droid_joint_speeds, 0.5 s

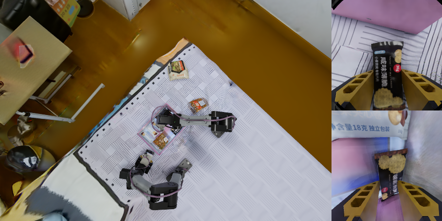R joints 42 115 73 -30 15 -53, 350 23 26, 41 1 -91, 91 4 41, 36. L joints 41 101 52 -51 23 114, 221 335 17, 13 -41 -90, -95 -32 1, 50. Camera 281 84 1085, 9 -8 -99, -70 -71 0

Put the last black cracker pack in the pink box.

[0.00, 0.00, 0.03, -0.02, -0.01, -0.02, 0.63, 0.00, -0.07, 0.06, -0.12, -0.02, -0.01, 0.51]
